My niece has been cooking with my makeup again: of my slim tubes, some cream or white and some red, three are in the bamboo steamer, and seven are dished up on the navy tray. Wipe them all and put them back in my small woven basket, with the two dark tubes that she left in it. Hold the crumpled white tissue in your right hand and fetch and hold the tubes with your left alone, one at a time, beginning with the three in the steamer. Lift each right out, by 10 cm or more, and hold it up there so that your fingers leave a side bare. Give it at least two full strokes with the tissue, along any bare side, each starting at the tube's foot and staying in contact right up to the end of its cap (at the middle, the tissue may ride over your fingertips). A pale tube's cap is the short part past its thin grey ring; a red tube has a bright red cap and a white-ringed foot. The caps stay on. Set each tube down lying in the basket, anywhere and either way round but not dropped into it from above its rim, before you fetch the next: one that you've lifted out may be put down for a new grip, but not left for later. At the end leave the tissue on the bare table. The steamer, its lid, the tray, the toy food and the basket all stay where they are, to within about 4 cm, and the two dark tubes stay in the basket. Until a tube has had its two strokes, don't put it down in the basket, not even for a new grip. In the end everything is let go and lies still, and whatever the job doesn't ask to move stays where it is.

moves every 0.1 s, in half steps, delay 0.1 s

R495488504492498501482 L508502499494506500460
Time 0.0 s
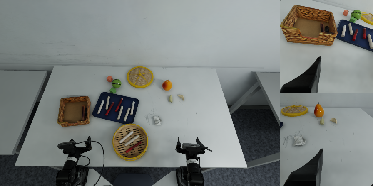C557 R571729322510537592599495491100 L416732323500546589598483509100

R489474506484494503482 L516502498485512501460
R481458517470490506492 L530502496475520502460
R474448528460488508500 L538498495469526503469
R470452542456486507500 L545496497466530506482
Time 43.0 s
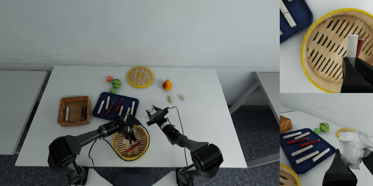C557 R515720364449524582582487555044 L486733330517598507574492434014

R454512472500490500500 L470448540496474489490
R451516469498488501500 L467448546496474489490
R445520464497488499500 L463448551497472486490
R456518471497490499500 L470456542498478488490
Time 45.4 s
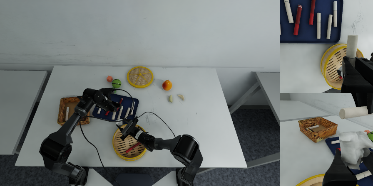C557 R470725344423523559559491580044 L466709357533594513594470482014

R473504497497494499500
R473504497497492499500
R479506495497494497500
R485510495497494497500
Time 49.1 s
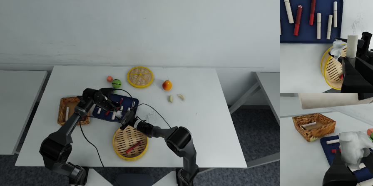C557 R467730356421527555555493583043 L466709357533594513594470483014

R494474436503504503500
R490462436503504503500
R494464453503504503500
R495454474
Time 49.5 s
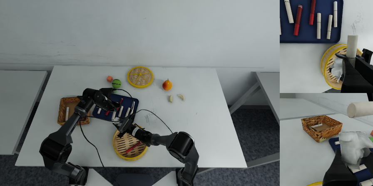C557 R464726345420525555554492583043 L466709357533594513594470483014

R494442489
R499454496
R500470500
R505480513
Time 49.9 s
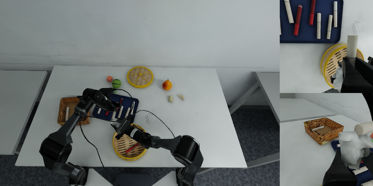C557 R463722343421527555555492583043 L466709357533594513594470483014

R507478525
R507478544
R511476562504502505500
R512476574504502505500
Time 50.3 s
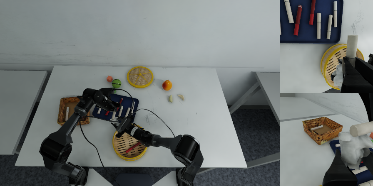C557 R464722348421528555555491583043 L466709357533594513594470483014

R512476581502502506500
R512476581502500506500
R514476580502500506500
R514476580504500505500
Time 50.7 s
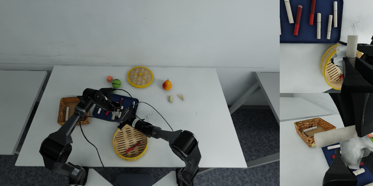C557 R466721360421528555555491583043 L466709357533593514594470483014

R515476584503502508500
R523500564503502508500
R531528540502502506500
R553526517504508505500 L485504501499498503490
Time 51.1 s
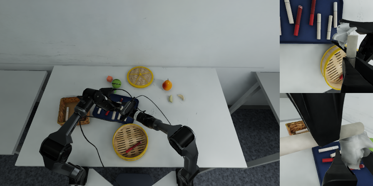C557 R469722371421526555556492583043 L466709357533593513594470483014

R572518500504516501500 L470508506499496504490
R585506495504520499500 L447514512499494509490
R593490499504524501500 L429518517500494513490
R595478504507524502500 L419520518501494515490
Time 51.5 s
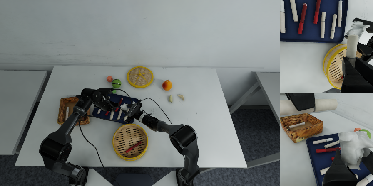C557 R480727370426528561562491578043 L460711358530595512595472487014

R595476504507524502500 L416522519501494515490
R596474506507524502500 L416520519501494515490
R596474508507526502500 L416520521502494516490
R597472510507526502500 L416522519502494516490
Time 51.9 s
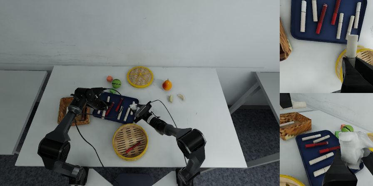C557 R495725370435528570571489570043 L446715361522597513597479491014

R597472510506526500500 L416524519500494517490
R597474510506524500500 L416524521500494517490
R596476508506524500500 L417524523502494516490
R596478506506524498500 L417524523501494515490
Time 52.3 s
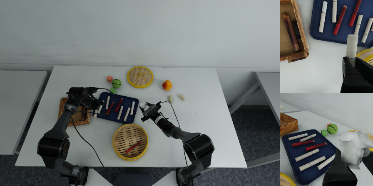C557 R510722372444526579579488560043 L433719364514598512599486496014

R596478506506524498500 L415524524501494515490
R598478506504524499500 L416524526502494516490
R598482506504524499500 L416522526502494516490
R566488500502516499500 L414520526503494516490
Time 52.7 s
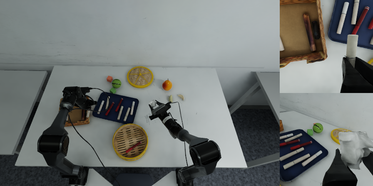C557 R525718374456525586586486548043 L420723366506599510600494501014

R533494497501508497500 L415518528503494516490
R513496495 L413516531504494518490
R509498497 L414516533504494518490
R509496497 L414514533506494517490
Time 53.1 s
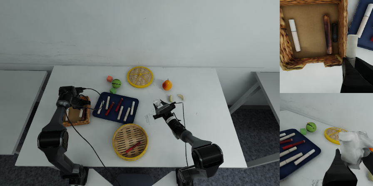C557 R528718374458525587587485546043 L407728369499600508600501505014

R509496497 L413514531506494517490
R505498496 L413518531506494517490
R503500497 L415520530504494518490
L421530528504494518490
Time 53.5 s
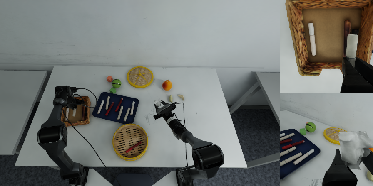C557 R529718374459525588588485546043 L394733372491599507599508510014

L425538527504494518490
L436550523506496517490
L445558518505496515490
L460562512503498509490
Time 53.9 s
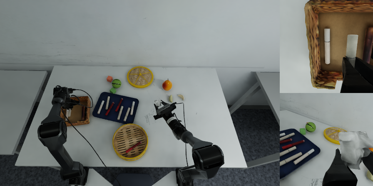C557 R529718374459525588588485546043 L384742374483598507598516512014

L471558508505498507490
L477548508504500505490
L484528508506500504490
L486522507
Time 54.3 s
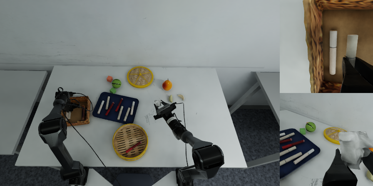C557 R529718374459525588588485546043 L381751374482598507598517513014

L486520507
L486520507
L487518505
L489516504
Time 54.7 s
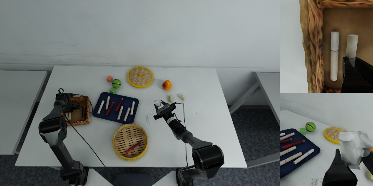C557 R529718374459525588588485546043 L380755374482598507598517513014

L489514506
L489514506
L489514506
L489508506
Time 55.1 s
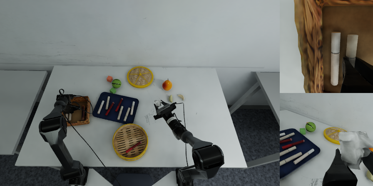C557 R529718374459525588588485546043 L380757374482598507598517513014

L489502506
L491498505
L491496505
L492496507
L491496505
L493498505
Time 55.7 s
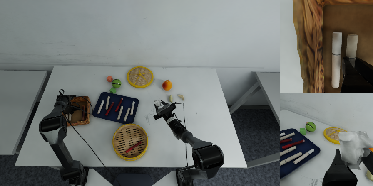C557 R529718374459525588588485546043 L379758374481598508598518513014

L497498503
hold
hold
hold
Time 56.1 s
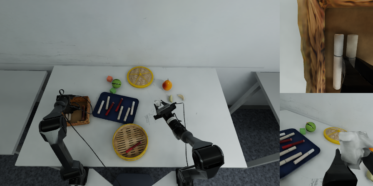C557 R529718374459525588588485546043 L379758375480598509597518513014

L500498500500500500514
L500498500500500500510
L500498500500500500506
hold
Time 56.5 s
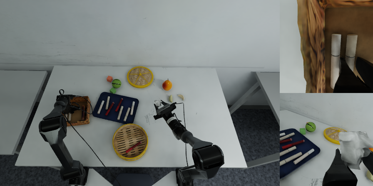C557 R529718374459525588588485546043 L379758375480598509597518513024

hold
hold
L506474498
L511450494
